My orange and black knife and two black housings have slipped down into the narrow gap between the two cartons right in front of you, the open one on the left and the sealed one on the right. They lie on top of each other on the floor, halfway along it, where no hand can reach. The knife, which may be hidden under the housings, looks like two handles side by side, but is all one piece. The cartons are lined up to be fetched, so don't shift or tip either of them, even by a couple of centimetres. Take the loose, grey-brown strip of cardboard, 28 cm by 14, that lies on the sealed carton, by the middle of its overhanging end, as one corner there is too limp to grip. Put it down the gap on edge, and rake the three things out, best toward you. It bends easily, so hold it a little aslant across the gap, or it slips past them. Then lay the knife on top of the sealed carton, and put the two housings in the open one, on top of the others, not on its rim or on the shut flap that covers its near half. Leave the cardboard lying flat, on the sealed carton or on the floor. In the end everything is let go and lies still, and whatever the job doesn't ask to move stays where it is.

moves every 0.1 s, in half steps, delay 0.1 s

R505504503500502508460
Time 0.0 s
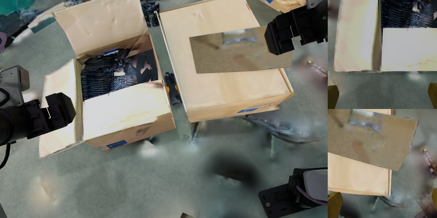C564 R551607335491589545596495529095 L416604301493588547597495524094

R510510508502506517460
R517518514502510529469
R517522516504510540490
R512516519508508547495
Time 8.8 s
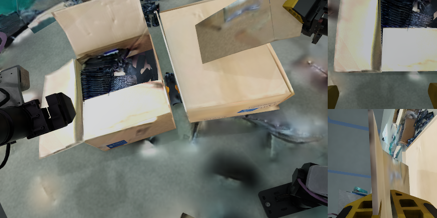C564 R547607359424509564530593522007 L416604301493588547597495524094

R453454479501514451494
R446456476505514448494
R442456475508514446494
R438458474510516445494
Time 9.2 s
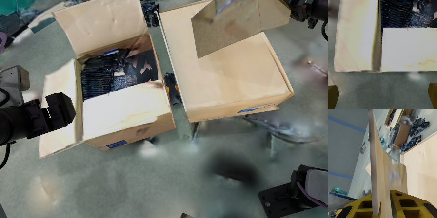C564 R538596357429521567549583526007 L416604301493588547597495524094

R436460476513518443494
R439466478514520446494
R447470482513520450494
R468478489511522457494
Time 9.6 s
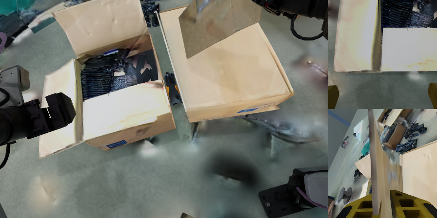C564 R523588353437532570568566531007 L416604301493588547597495524094

R467480491513522458494
R461482493513520458494
R460486495513518460494
R457488499513518460494
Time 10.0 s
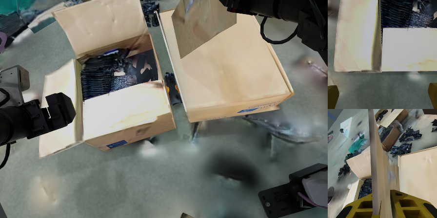C564 R511583350445537575580550534007 L416604301493588547597495524094

R457488499515520458494
R455488498515520460494
R453488498517520461494
R455490500517522461494
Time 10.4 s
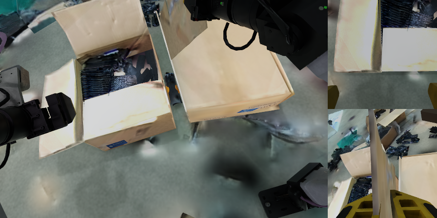C564 R497580347455542579589530535007 L416604301493588547597495524094

R457492501517520461494
R457494501516520463494
R465496502516518465494
R471496502515518469494
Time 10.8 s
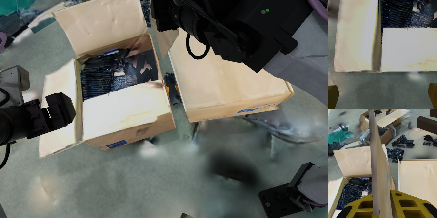C564 R486580346463543583593514534007 L416604301493588547597495524094

R481496502514516472494
R495496503511514480494
R499494504510512484494
R499492504509510486494
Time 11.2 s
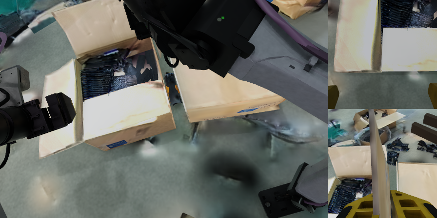C564 R479580345471542586595502531007 L416604301493588547597495524094

R495492503507508487494
R494494501507508487494
R496496501505508487494
R496498499505506489494
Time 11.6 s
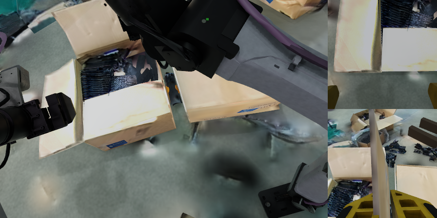C564 R476580345474541588595497529007 L416604301493588547597495524094

R496498501505506489494
R500498500504506491494
R504498501504506493494
R508498502504506493494
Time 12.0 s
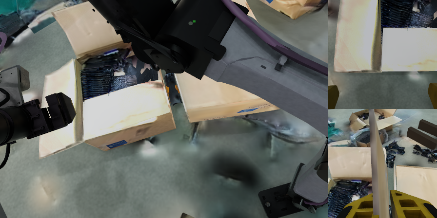C564 R474580345476541588595493529007 L416604301493588547597495524094

R512496503503506495494
R510496502503504495494
R508496502503504497494
R506498501
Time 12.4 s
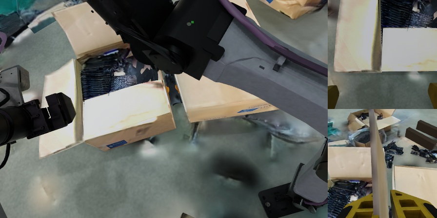C564 R474580345478540589596491528007 L416604301493588547597495524094

R504498501
hold
hold
hold
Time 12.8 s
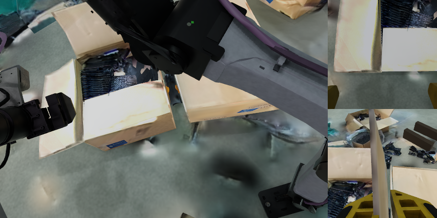C564 R475579345479539590596490526007 L416604301493588547597495524094

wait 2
R497516516496500499494
R492530529494500499494
R487550548490500498494
R482562564488498499494
R484552556489498502494
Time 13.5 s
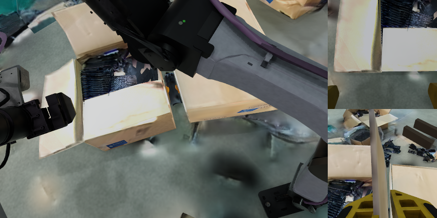C564 R474584349481543589596488526007 L416604301493588547597495524094

R480552555489496502494
R477550556489494504494
R480544555490496506494
R481548559490496506494
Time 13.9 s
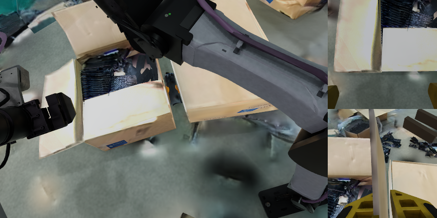C564 R472594357483549586596487526007 L416604301493588547597495524094

R479550559490496506494
R478540553492494507494
R481548551490496506494
R482550545490496506494
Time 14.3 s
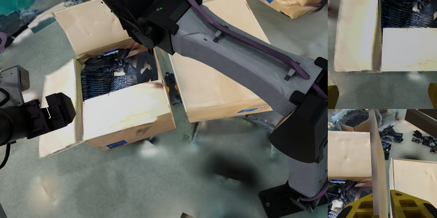C564 R470603366484554583596488527007 L416604301493588547597495524094

R484540537492496507494
R487540530494496507494
R491534523496498507494
R492532519496498507494
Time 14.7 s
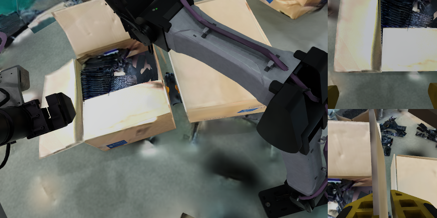C564 R468610370484557580595488528007 L416604301493588547597495524094

R494540517495498505494
R497542516495498503494
R499542514
R499540514496500501494
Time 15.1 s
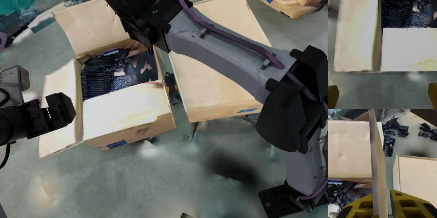C564 R467613371482557580595490528007 L416604301493588547597495524094

R499536514
R499536514495500503494
R501538513493500503494
R502536511493498503494
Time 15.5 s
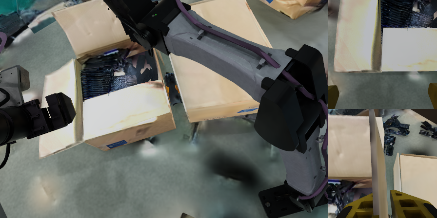C564 R467616372483558580595489528007 L416604301493588547597495524094

R504532511493500503494
R502528509
R502524509
R502522509
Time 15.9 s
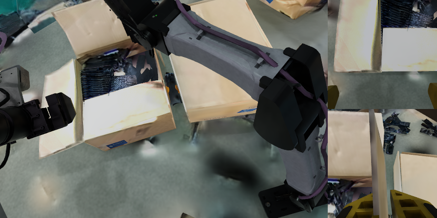C564 R467617372483559579595489529007 L416604301493588547597495524094

R503522507
R503520507
R501514504
R498506502
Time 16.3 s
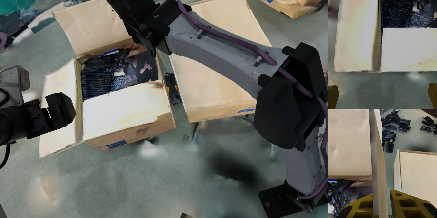C564 R467620373482560578595491529007 L416604301493588547597495524094

hold
hold
hold
hold
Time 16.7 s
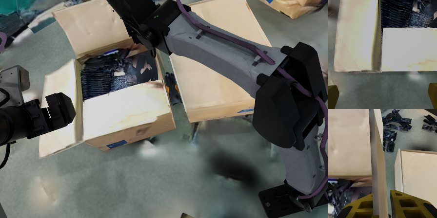C564 R467620373482560578595492529007 L416604301493588547597495524094

hold
R505504497
R509512496
R512512490
R514498485
R518492473498500500494
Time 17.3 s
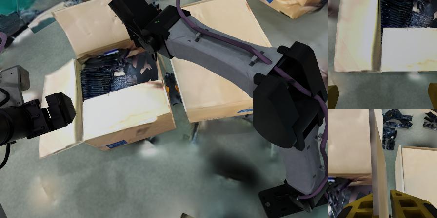C564 R467624373482560578595492529007 L416604301493588547597495524094

R518492467
R516492463
R520494457
R514494462497498495494
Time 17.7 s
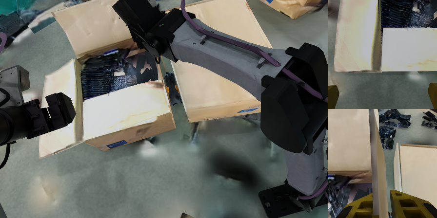C564 R469623371482560578596493528007 L416604301493588547597495524094

R511494459495498495494
R509496461495498495494
R513496460495498495494
R513496460495498493494
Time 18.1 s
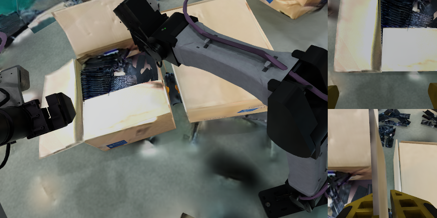C564 R470623369482559578596493528007 L416604301493588547597495524094

R513496462493498492494
R513494460493498492494
R515496458493498494494
R516496463493498492494
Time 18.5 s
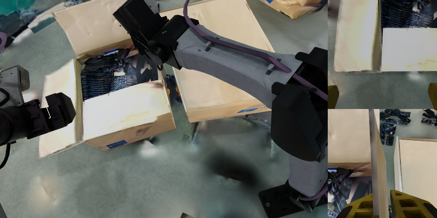C564 R470623366481560578596493528007 L416604301493588547597495524094

R513496468495498493494
R510496472495498493494
R512496474495498493494
R511494476495498495494
R511496476495498495494
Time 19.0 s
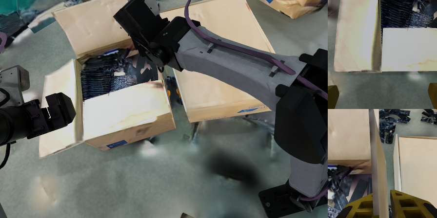C564 R471623365482560578596493528007 L416604301493588547597495524094

R509496477495498495494
R505498485
R503498495
hold
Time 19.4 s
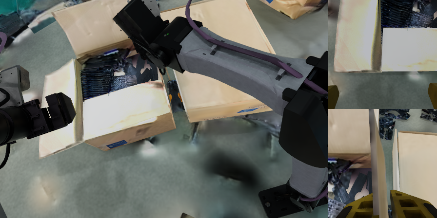C564 R472623362482563576595491529007 L416604301493588547597495524094

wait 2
R501498496
R502498490
R504498482
R504500474
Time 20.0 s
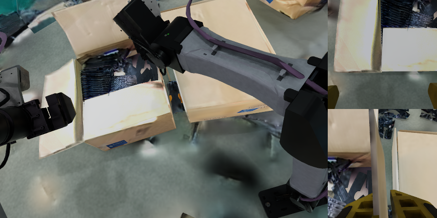C564 R472623361483563576595491529007 L416604301493588547597495524094

R505500468
R505500466
R508500465
R508500465
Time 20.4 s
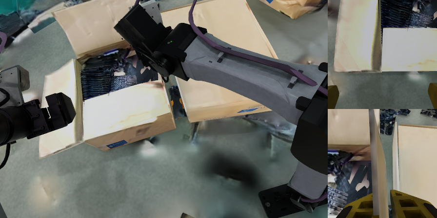C564 R473623356482563575595491530007 L416604301493588547597495524094

R510500463
R510498463
R510498463
R508498465
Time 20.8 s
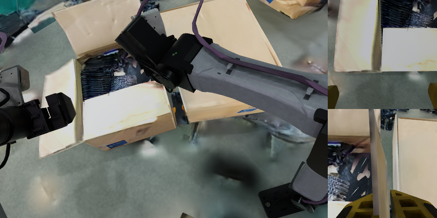C564 R475623349482563575595491531007 L416604301493588547597495524094

R508500465
R510500465
R512502464
R512502464
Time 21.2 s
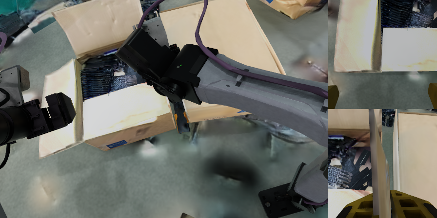C564 R476623342481563575595491531007 L416604301493588547597495524094

R512500464502504500494
R510502463
R510502465
R512504466
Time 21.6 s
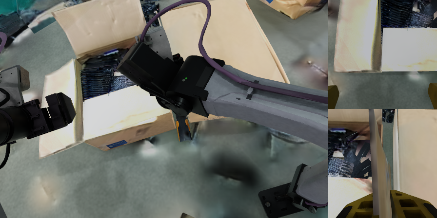C564 R478622335481563575595491531007 L416604301493588547597495524094

R514504464
R514506462498504498494
R513504462
R512504464
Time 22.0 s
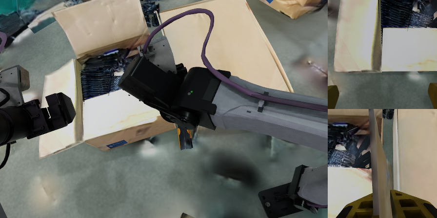C564 R479622329481563575595492531007 L416604301493588547597495524094

R514506462
R514506462
R514506464
R514506464498504500494
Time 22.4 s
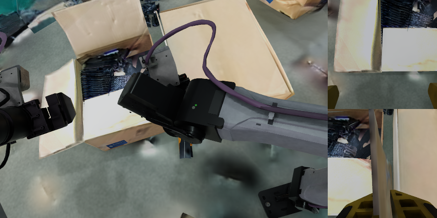C564 R480622322481564575595492531007 L416604301493588547597495524094

R514508464
R514510464
R513508470
R511506476
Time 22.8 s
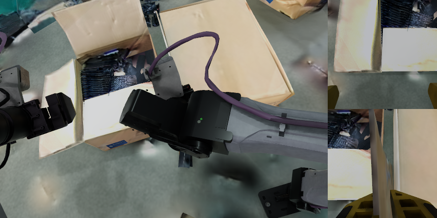C564 R482622316481565574595492531007 L416604301493588547597495524094

R507488487502506498494
R505472497504504499494
R501448504506504499494
R494428507509504504494
